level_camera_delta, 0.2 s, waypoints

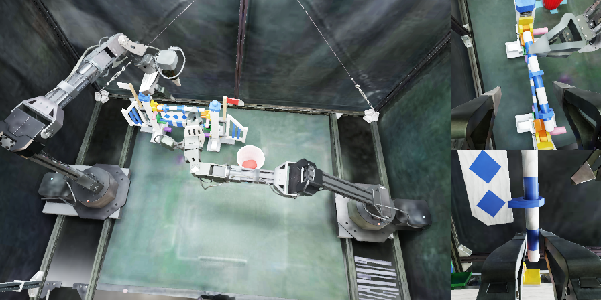R -97 777 505, -10 2 99, 0 -100 2, 13. L -154 712 536, 56 82 -12, -22 1 -98, 60. Camera 984, 1 91 42, 100 -1 0

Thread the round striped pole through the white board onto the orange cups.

R499502500500499500487 L500500500500500500501
